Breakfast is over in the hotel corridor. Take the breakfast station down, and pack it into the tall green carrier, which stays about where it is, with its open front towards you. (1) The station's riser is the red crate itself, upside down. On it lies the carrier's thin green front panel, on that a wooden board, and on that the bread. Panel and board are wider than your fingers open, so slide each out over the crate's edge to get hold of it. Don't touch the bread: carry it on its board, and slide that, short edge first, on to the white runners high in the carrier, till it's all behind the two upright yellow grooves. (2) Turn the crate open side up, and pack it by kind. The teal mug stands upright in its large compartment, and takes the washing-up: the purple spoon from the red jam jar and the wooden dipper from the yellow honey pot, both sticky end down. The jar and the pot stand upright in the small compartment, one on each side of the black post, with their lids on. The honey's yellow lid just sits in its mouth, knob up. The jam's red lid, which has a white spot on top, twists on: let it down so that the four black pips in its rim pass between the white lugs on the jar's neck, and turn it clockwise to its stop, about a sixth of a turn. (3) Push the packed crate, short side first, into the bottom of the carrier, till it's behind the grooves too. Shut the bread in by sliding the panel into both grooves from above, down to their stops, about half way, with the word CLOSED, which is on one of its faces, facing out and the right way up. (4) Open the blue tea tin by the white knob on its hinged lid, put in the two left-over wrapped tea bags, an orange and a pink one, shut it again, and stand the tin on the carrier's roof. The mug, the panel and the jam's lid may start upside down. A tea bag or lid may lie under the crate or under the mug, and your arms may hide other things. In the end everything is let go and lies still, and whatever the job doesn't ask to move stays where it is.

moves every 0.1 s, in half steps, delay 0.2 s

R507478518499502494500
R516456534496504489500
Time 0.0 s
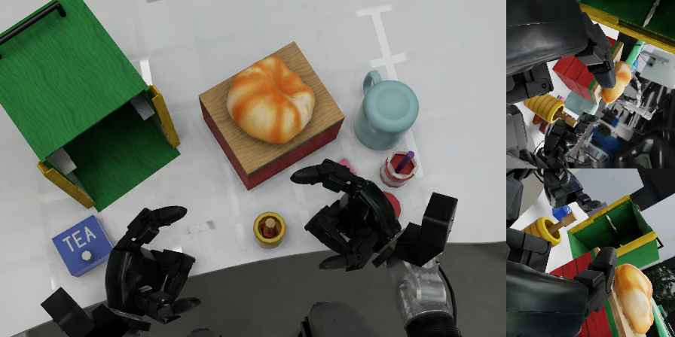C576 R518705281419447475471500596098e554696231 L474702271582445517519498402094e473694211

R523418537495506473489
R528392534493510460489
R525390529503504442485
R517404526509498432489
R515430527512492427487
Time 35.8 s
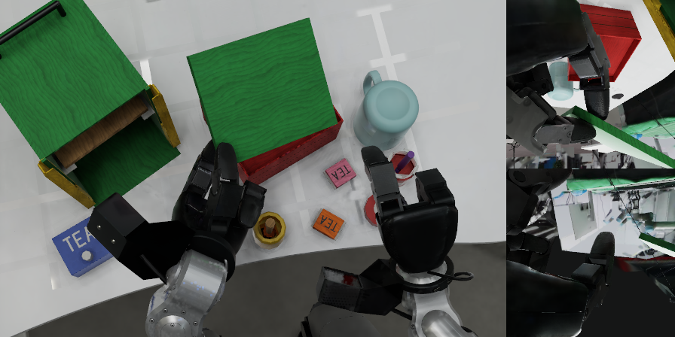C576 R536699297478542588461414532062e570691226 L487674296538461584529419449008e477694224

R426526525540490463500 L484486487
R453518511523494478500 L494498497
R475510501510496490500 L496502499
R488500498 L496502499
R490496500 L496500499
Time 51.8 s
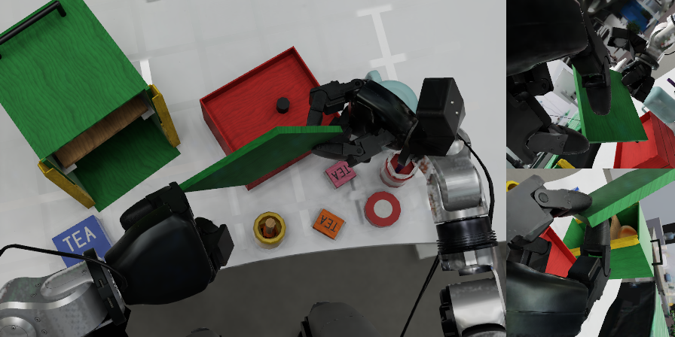C576 R517684301419486444444493583009e560686257 L479673275499579561400500499027e443673228

R484476497567468470495 L552476475528540556505
R485476495566470472495 L555480478522536543505
R483472495566472472495 L552486483514534531505
R481468494567474470495 L532494492505518515500
R478464496569476470495 L513498498501506504500
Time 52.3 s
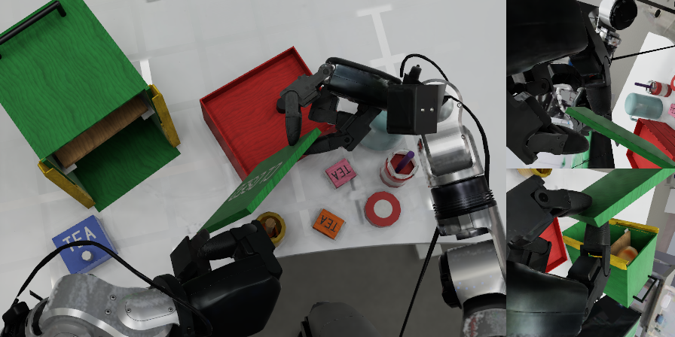C576 R513680300439533428421475556008e558678266 L490667270491560580413456523027e441662239

R482464501558480474495 L501498504
R485468505547486478495 L499494508
R494478509527496487495 L498494510
R500484510515500495495 L496494509
R504486511508504501495 L499494508
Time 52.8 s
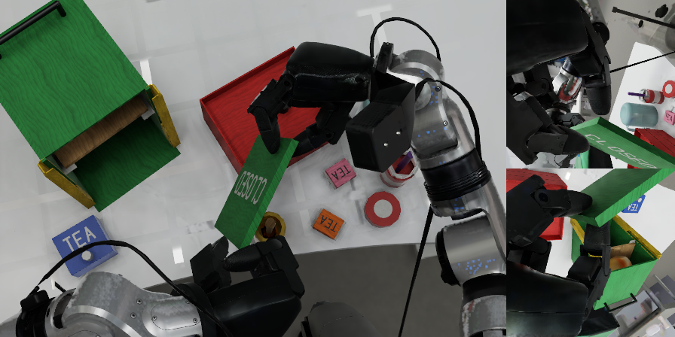C576 R509674299462569439408476530008e557672271 L493667268493558581418451528027e443660242

R504484511506504503495 L499496506
R504484511505504505495 L499498504
R504486511505504505495
R502488511503504505495
R501490506
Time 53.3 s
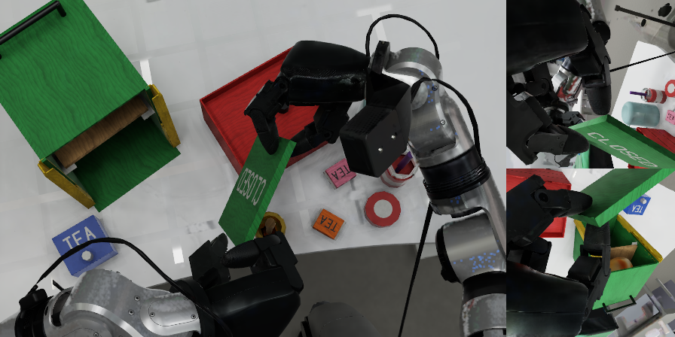C576 R509674299464572441407477528008e556671272 L492667269493559581417452528027e443660242

R501494504
hold
hold
hold
hold
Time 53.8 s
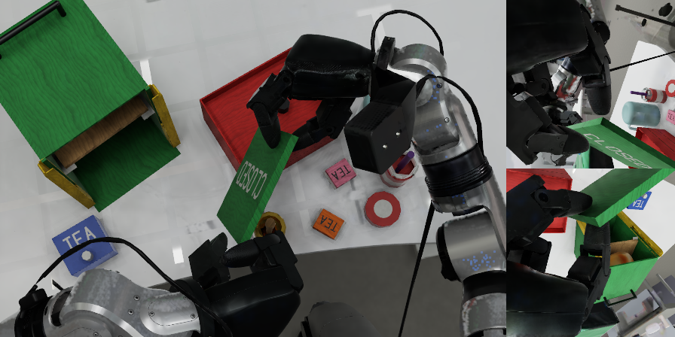C576 R509672300462572442408475529008e556670272 L492667269493558581416452527027e443661242

L500512502506498489500
L500524502512496478500
L497520504514496482500
L496510511516496491500
L497510514511498496500
L502518513507500495500
L498518512507498497500
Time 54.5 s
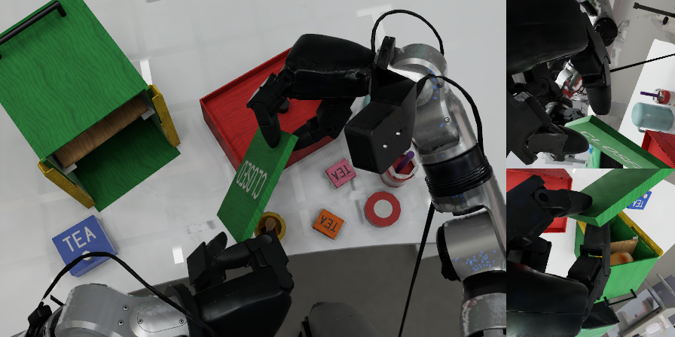C576 R509672301462572442408475529008e556670272 L493671270498554584410462523027e445671238

L497512507
L499510508
L500510508
L502512511
L500512508
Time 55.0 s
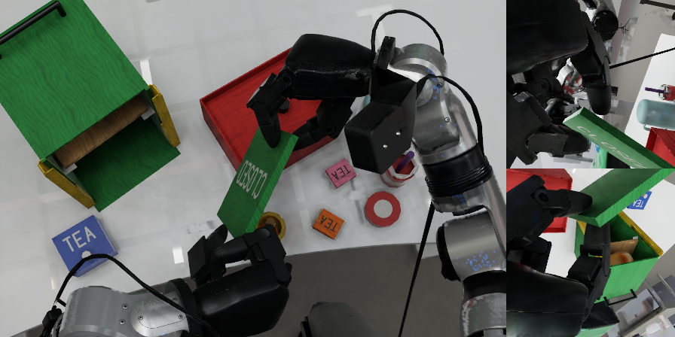C576 R509672301462572442408475529008e556670272 L493673272499551586409463520027e449676237

L499508504498502502470
L500506498500502502470e491494494
L501504496500502502480e489494492
L501504496
L503504496
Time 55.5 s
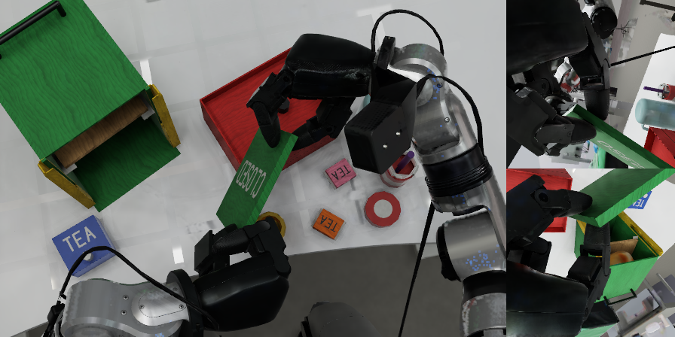C576 R509672301462572442408475529008e556670272 L493674274499551586409464521007e450677237

L501504496
hold
hold
hold
hold
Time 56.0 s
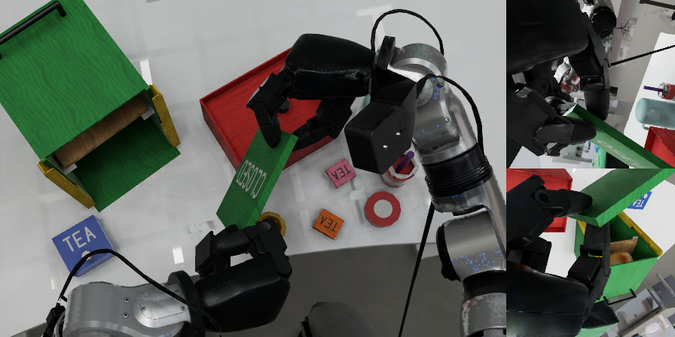C576 R509672301462573442408475529008e556670272 L493674274499551586409463520007e450677237

R500500500500500500529
R500500500500500500529
R500500500500500500523
R500500500500500500516 L502494502
R500500500500500500511 L504494503
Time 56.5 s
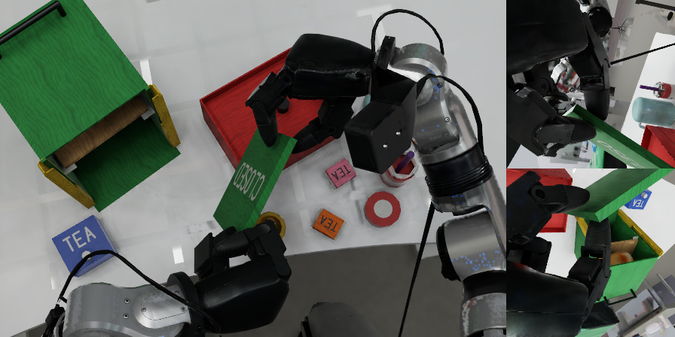C576 R509672301462572442408475529019e556670272 L493675273498551586410462521007e449677236

R500500500500500500508 L504496503
R500500500500500500507 L502496500
R500500500500500500506 L502498500
R500500500500500500506
R509490508500500500506
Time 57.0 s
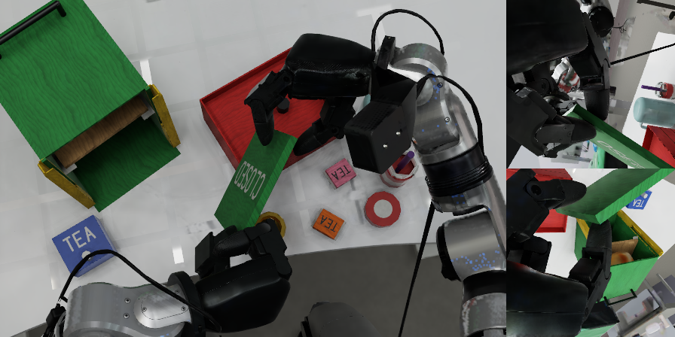C576 R509672301462572442408475529026e556670272 L493675274498551586410462520007e449677237

R517480516500500500505
R523474517500500500505
R522476514502500500505
R513486509500498500505
R506492503500498500505
R500498500500498500505
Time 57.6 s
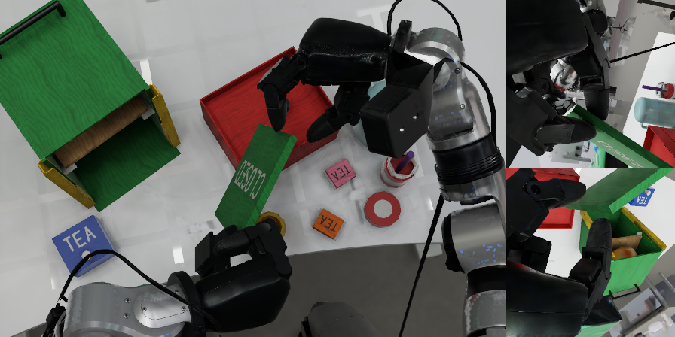C576 R513669304462573443408476530027e557667273 L493675274498551586410462520007e449677237

R498498498502498500505
R498498498502498502505
R498498498502498502505
R498498498500498500505
R498498500500500500505
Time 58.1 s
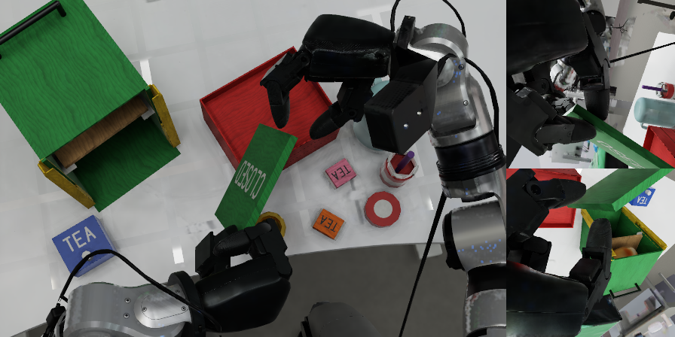C576 R513668304462573443408475529027e557666274 L493675274498551586410462520007e449677237

R498500500500500500505
R521492498495512507505
R543484498489524514505
R581490493486542522505
R602498491485552526505
R613512485490562522505 L498476502496500491496
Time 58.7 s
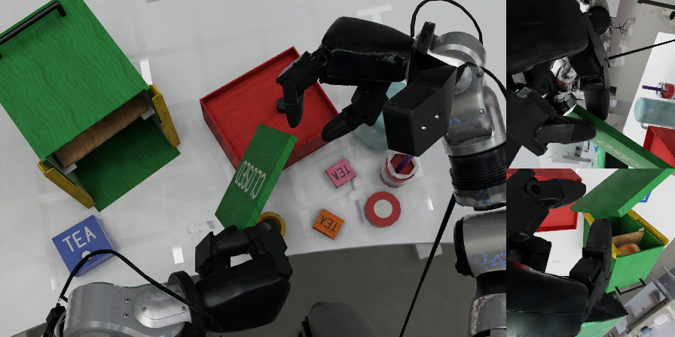C576 R518668303454568443412473539027e562669270 L493675274498551586410462520007e449676237

R609514482494566519505 L496450501491502484496e468452508
R602522477498570512505 L485414505480502464496e458434506
R594526475501572506505 L478394508472504446496
R583530471502574498505 L467390514468504431496
R577536470504576491505 L458392518470502425496
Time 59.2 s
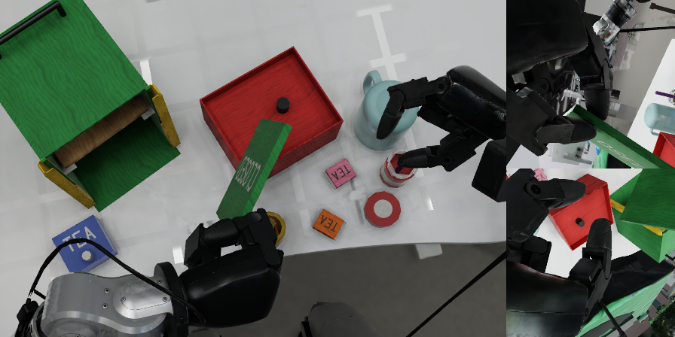C576 R541675297424555466444469577027e578680249 L491665275505556583406474523007e444669238

R570542466506576481505 L449408521474498424496
R564546463507574475505 L445418522478496423496
R561550459508570467505 L441434523482492423496
R560552454509568461505 L438444525484488424496
R557544460509552463505 L436458525488482424496
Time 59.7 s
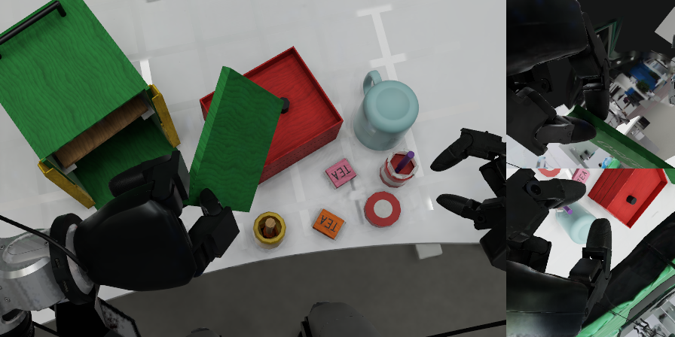C576 R554684287421560510489470595027e579685223 L482647279537562570407530522007e441664237

R551538467506538467505 L436466525492478423496
R532522482502518478505 L434482526498472426496
R516514489499508485505 L432492528499466431496
R505508493498502491505 L430512527502458437496
R505510493497500493505 L432524528503454442496
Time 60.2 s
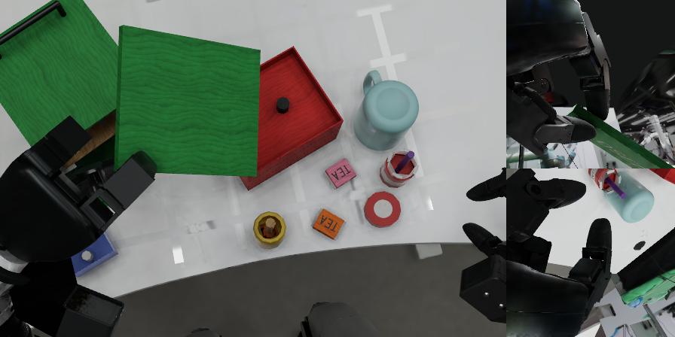C576 R563691280440572536513465593027e573685208 L470642286556542571438578503007e444672233

R504510491497500495505 L434544526506448448496
R504510491495500495505 L436558528505444452496e559556470
R505508495497502495505 L440580525503440462496e563550469
R503506496496502497505 L446590524502440468496
R500504498498500500505 L462600519502446478496
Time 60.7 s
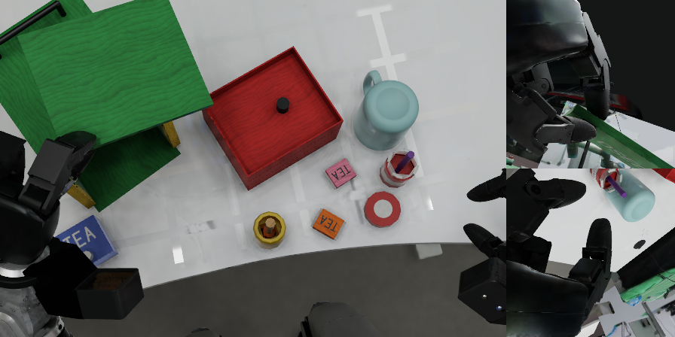C576 R563691280442573536512464593027e573685207 L456654292540519590483598487007e457687228

R500500498500500500505 L468606516501448486496
R500500498500500500505 L484590509499462494496
R500500500500500500505 L497572506500474500496
R500500500500500500505 L506534501501488504496
R500500500500500500505 L512512502501498506496
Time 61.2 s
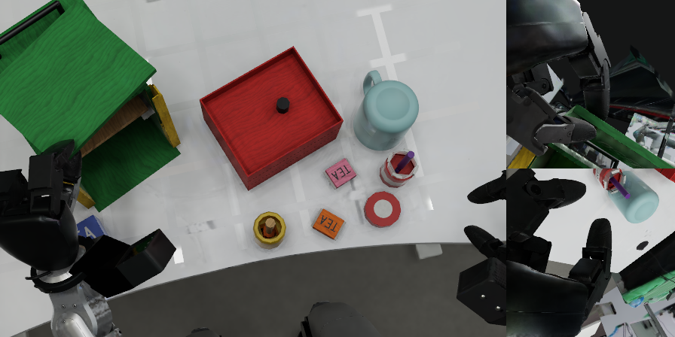C576 R563692280442574536512465593027e573684207 L448676296505515599508598484007e469693225

R500500500500500500505e492506500 L512494500503502507496
R500500500500500500505 L514492501503504505496
R502500498500500500505 L512490500503504505496
R502500500500500498505 L514490501503504505496
R500500500500500500505 L510490500503504505496
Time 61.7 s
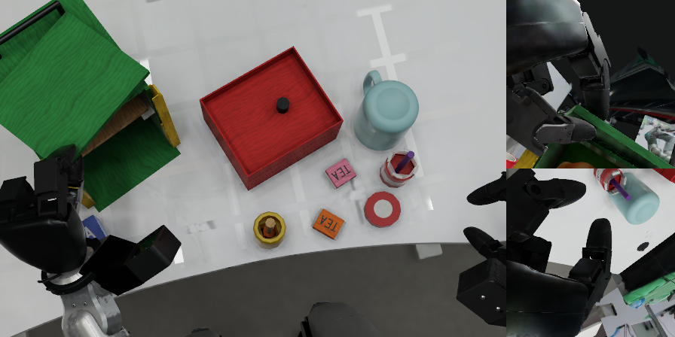C576 R563692279442574535513465593027e572685207 L447680296500516599509598484007e471693224

R500502500500500500505 L506492499
R500502500500500500505 L504496499
R500500500500500500505
R500500500500500500505
R500500500500500500505
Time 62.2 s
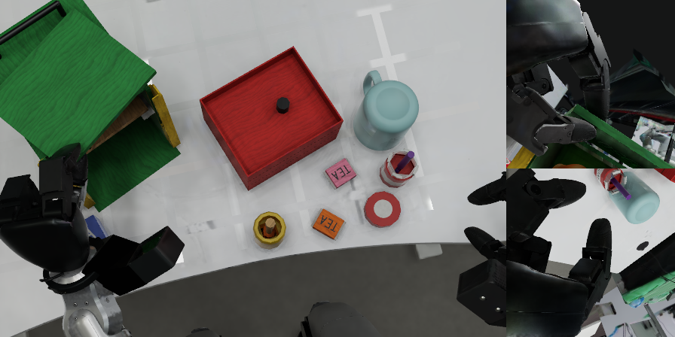C576 R563692279443574535512465593027e572685207 L449679296502515599506599485007e471693224

R500500500500500500505
R500500500500500500505 L500506500
R500500500500500500505 L500512498500498502496
R500500500500500500505 L502518498500496502496
R500500500500500500505 L500520498
R500500500500500500505 L500520500
R500500500500500500505 L498516500
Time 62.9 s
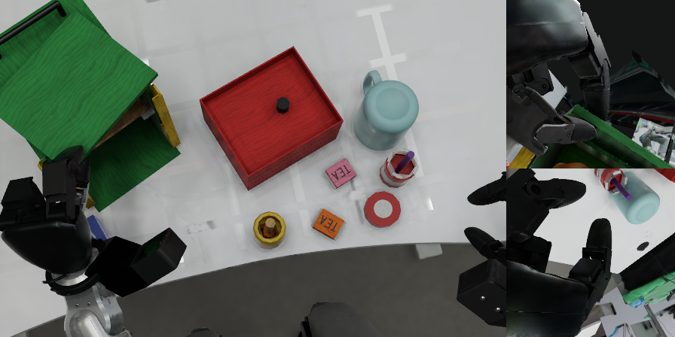C576 R563692279443574535512465593027e572685207 L449680296501514599505599486007e471693224

R500500500500500500505 L498510500500500500530
R500500500500500500505 L498504500500500500530
R500500500500500500505 L500504502500500500523
R500500500500500500505 L500504502498500500516
R500500500500500500505 L500504502498500500511
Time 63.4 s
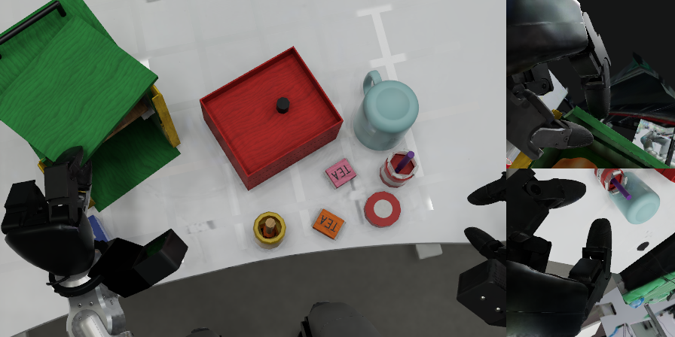C576 R563692279443574535512465593027e572685207 L449682296500513599505599487018e471693224

R500500500500500500505 L500502502498500500508
R500500500500500500505 L500502502498500500506
R500500500500500500505 L500500500500500500506
R500500500500500500505 L500500500500500500505
R500500500500500500505 L500500500500500500505
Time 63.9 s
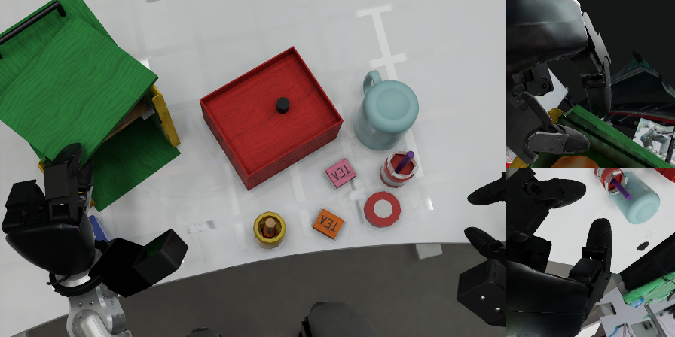C576 R563692279443574535512465593027e572685207 L449682296500514599505599486026e471693223

R500500500500500500505 L498500500500500500505
R500500500500500500505 L500500500500500500505
R500500500500500500505 L500500500500500500505
R500500500500500500505 L500498500500500500505
R500500500500500500505 L500500500500500500505
R478506518500500498505 L501500474500500500505
R456514536501500494505 L502500447
R426524559500496480505 L503498409503504505500
R407532570497492465505 L503494387505506507500
R400534579491484449506 L506498373497518518500
R400538577485480440506 L506500371491526525500
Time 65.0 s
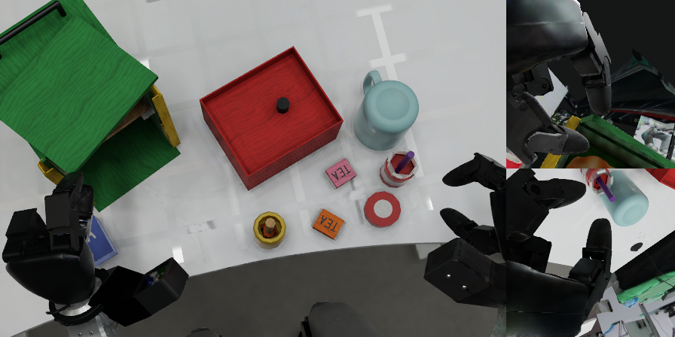C576 R555694287447577536508463592027e570688216 L450684285501517599504599483027e472694215

R402534577479474441507 L503504401468524506500
R404534577474472446507 L501508431448512484500e493462411
R406532578467466459507 L497504461440498464500e507468432
R407532580463464469507 L494504477439492456500
R403534579462458487506 L494506487443486446500
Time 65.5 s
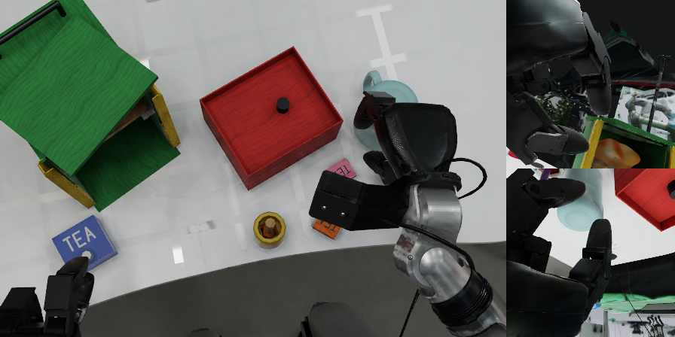C576 R533697306474595519477475594029e564689248 L450687263514540591496592460027e471689194

R404540577459456500506 L490508488441484444500
R424550555468464508505 L490512486442482440500
R447556535478476510505 L491516482445482439500
R473536513491488506505 L491518472455484447500
R484508509499496504505 L491520464463488458500
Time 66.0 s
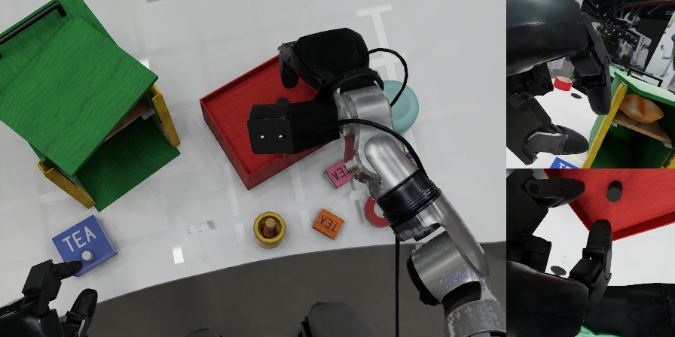C576 R515705323481597489450500587030e550677268 L450687262528567568532560427027e472686188

R490486508503498505505 L490514469478492477500
R490482508505498505505 L491506482488494490500
R490480508506498503505 L492502488496496499500
R490478510506498503505 L492502490
R493484507504500503505 L492502490
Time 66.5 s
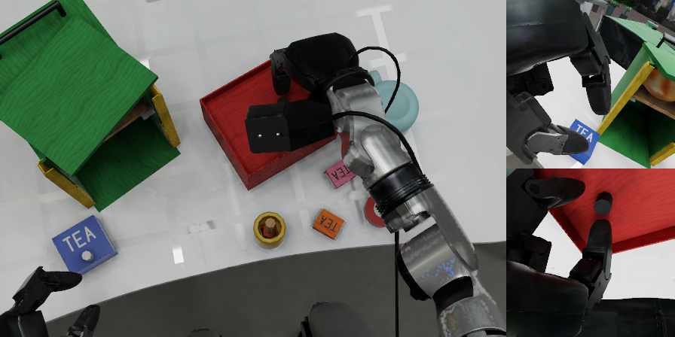C576 R514710323480597484448503585030e547675269 L449689258542571557547536420027e471686188

R495490505502500502505 L491502492
R498496502500500500505 L493502495
R500498502500500500505 L494502497
R500500500500500500505 L496502497
R500500500500500500505
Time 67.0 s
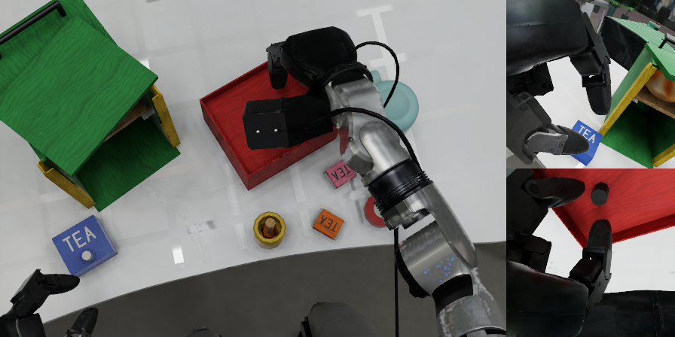C576 R513708324478597486448501585030e547674270 L449689258541571557548536420027e471685187

R500500500500500500505
R500500500500500500505
R496512497500500500505
R494520497500500500505
R493524497500500500505
R495526495500500498505
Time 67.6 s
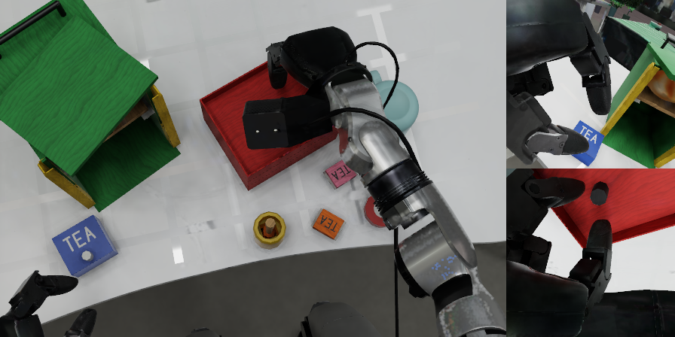C576 R513708325478597486448500585030e546675270 L448689257540572557548536420027e471685187

R495522495500500498505
R497520495500500498505
R499518496498500498505
R499518496498498498505
R499520496498498498505
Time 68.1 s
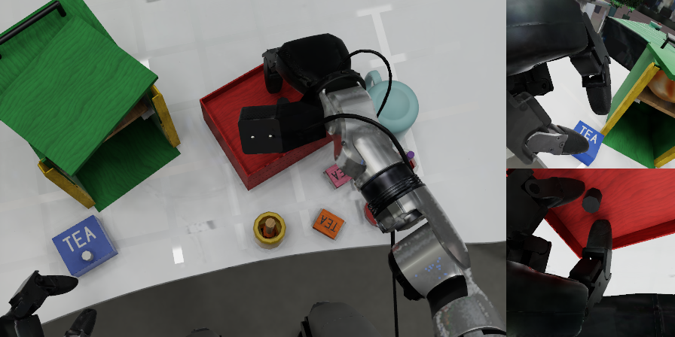C576 R511712324477597487448500586030e545675269 L448689257540572557548536420027e471685187

R496514497500498500505
R496508497500498500468
R496504497500498500468
R496502497500500500478
R496502497500500500486
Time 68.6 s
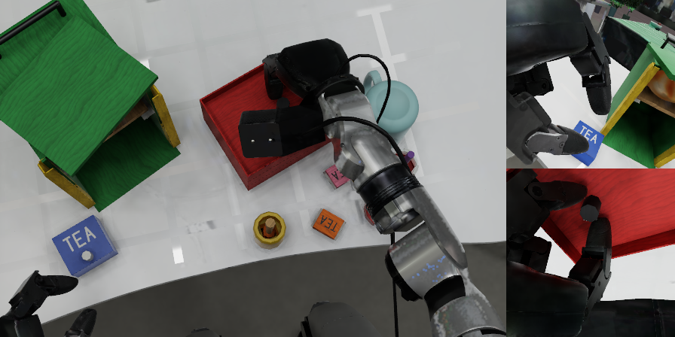C576 R512715324478597486448500586020e544675269 L448689257540572557548536420027e471685187

R496502497500500500486
R496502497500498500486
hold
hold
hold
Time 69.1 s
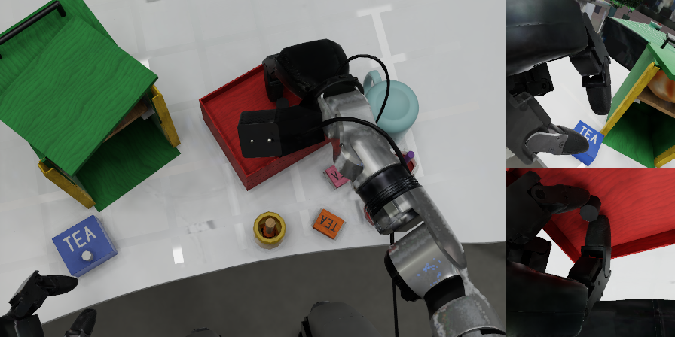C576 R511715324478597486448500586017e544675269 L448689257540572557548536420028e471685187

hold
R500480500
R500460500
R502432500
R504418503
R506408501504500499490
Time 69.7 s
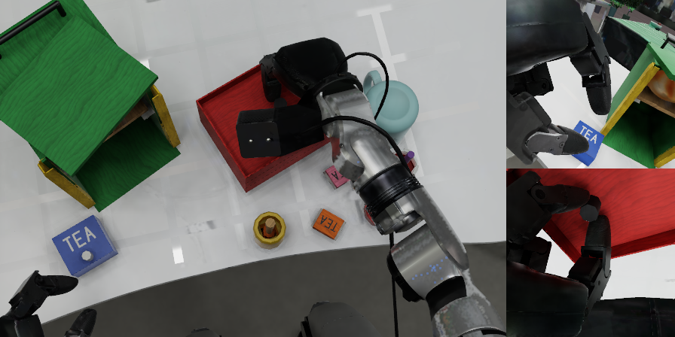C576 R510711323478596485447501585017e545675269 L448689257540572557548536420028e471685187

R506404501
R516396493502488521490
R524396480496476542490
R523414474480472561490
R514430470467470567490
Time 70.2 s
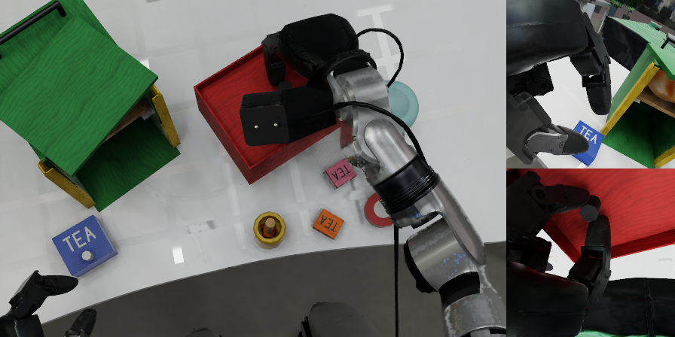C576 R512694322475595484443499582017e549673271 L448689257540572557548536420028e471685187

R512450472455474567490
R515458474449476564490
R511462476446480561490 L520484510506510501500
R511466476444482559490 L541470522514522501500
R509474473439486555490 L562450536528542505500
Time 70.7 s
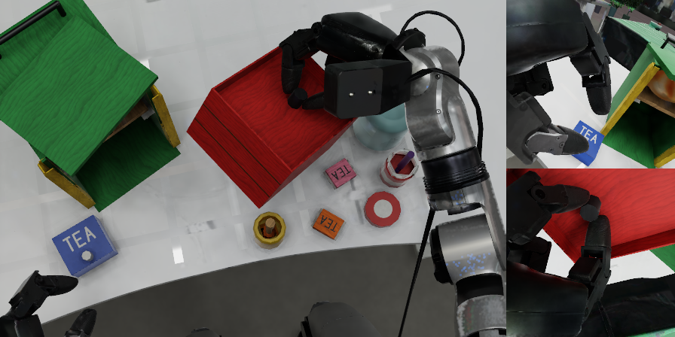C576 R515684316444567452431494572017e555672271 L449689258541572557548536420028e471685187

R505476472437488555490 L573438542535556507500
R501480472433492552490 L574436541541564510505
R501480472433494550490 L571440536541564510505
R499482471432498548490 L567442533541564512506
R500486469430500548490 L563444532541564512506
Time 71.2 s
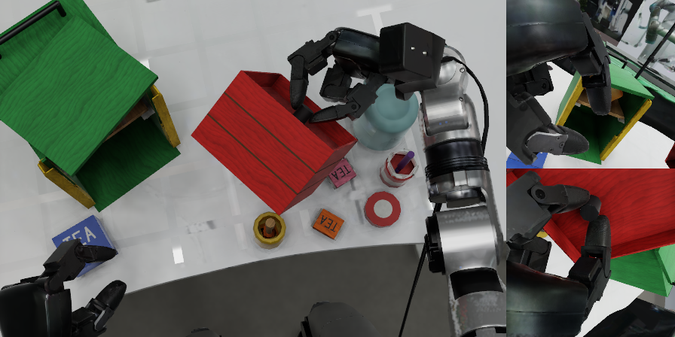C576 R516682310433514427427500568017e552670272 L460678265556562556517557420028e465687193

R498486469430504548490 L561446532540564514506
R498482469432508548490 L561450532540564516506
R497480465434512546490 L563454532539562518506
R495478462436514545490 L565460533539562520505
R496472456450512539490 L569470535537560521505
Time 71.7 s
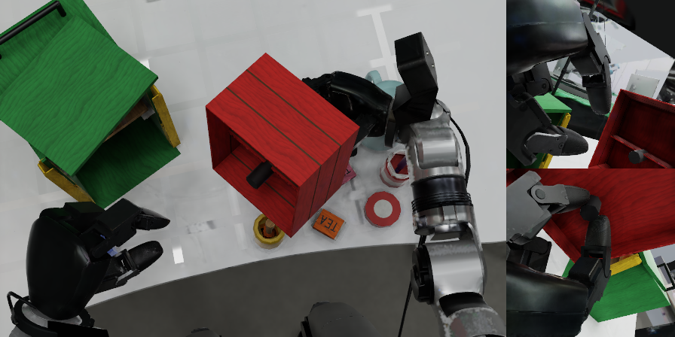C576 R514683301434455439428513568017e551681264 L473665273572554543474579445029e455687210

R498468455461510531490 L573478536536558523505
R502474470480504519490 L567500531529548520505
R503480484494500511490 L560520528523536519505
R503490494499498506490 L537522517510520512505
R501494496 L517510509505510505505
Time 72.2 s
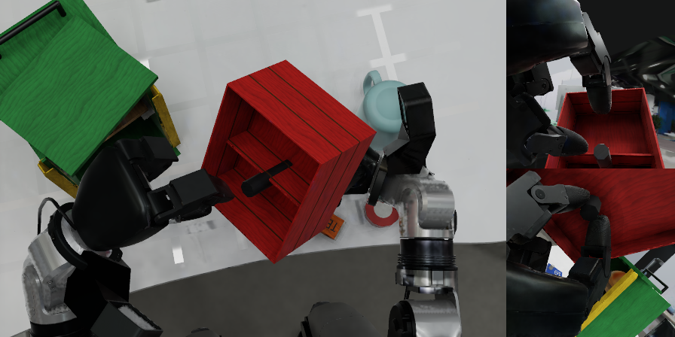C576 R512680293442426465431520570017e547691251 L487660281578556527446583486030e452682233

R499494496 L504500503502502502505
R499494494 L503494505
R499496496e510500500 L503492505
R499498496e510500500 L501492504
L502494502
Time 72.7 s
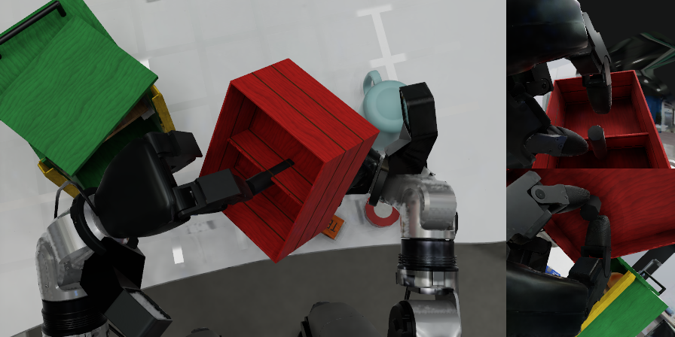C576 R513679293444425465431519570017e547691251 L490663282578558524442581492030e454681237

L502496502
hold
hold
hold
hold
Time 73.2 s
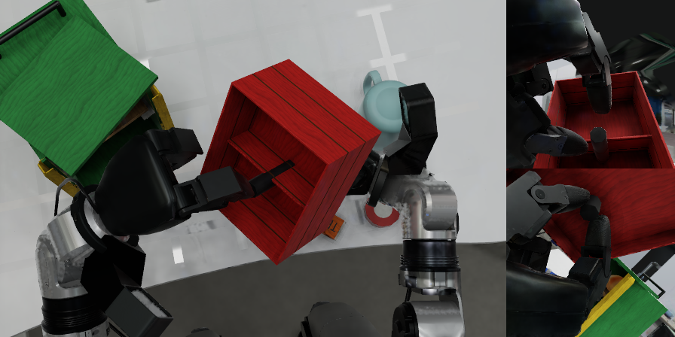C576 R513678293445425465431518570017e548691250 L490662282578558525442581493030e454681237

hold
L507508503498502498500
L513514507
L517518507
L513518505
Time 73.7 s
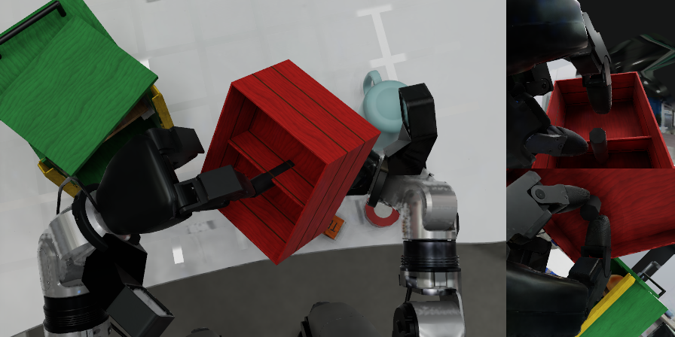C576 R513679293445425465431518570017e548691250 L491662283578557524443582492030e455681237

L512514502
L510512502
L512512502
L511512504
L510510502
